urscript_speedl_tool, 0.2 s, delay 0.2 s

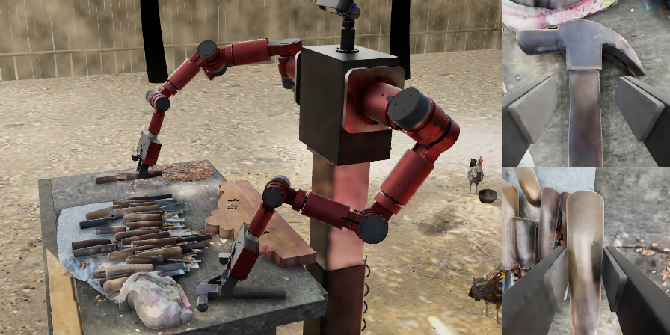R -410 774 2048, -32 94 -13, -36 0 93, 29. L -63 829 1378, -44 90 -1, -1 0 100, 58. Camera 876, 0 34 94, 100 0 0

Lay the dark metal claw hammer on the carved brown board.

speedl(in_tool([0.000, 0.000, 0.000, 0.00, 0.00, 0.00]), a=5) # right
rq_move(255) # right
speedl(in_tool([-0.016, 0.000, 0.028, 0.00, 0.00, 0.00]), a=5) # left
rq_move(66) # left
